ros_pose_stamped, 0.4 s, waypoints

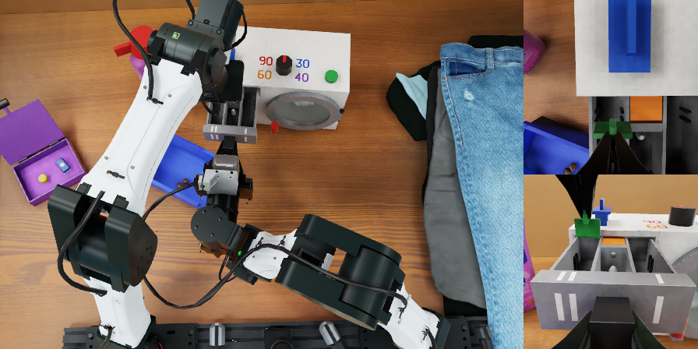R 342 83 140, 99 -10 -1, -10 -99 0, 20. L 432 100 196, 35 -3 -94, -10 -99 0, 3. Camera 28 28 894, 33 -1 -95, -2 -100 0
right_pose: {position: {x: 0.3421, y: 0.0825, z: 0.1395}, orientation: {x: 0.709, y: -0.036, z: 0.703, w: 0.037}}
right_gripper: {position: 0.0199}
left_pose: {position: {x: 0.4323, y: 0.0995, z: 0.1960}, orientation: {x: 0.983, y: -0.051, z: 0.178, w: 0.008}}
left_gripper: {position: 0.0026}

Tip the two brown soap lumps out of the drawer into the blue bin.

right_gripper: {position: 0.0000}
left_pose: {position: {x: 0.4344, y: 0.1004, z: 0.1971}, orientation: {x: 0.982, y: -0.049, z: 0.181, w: 0.005}}
left_gripper: {position: 0.0000}
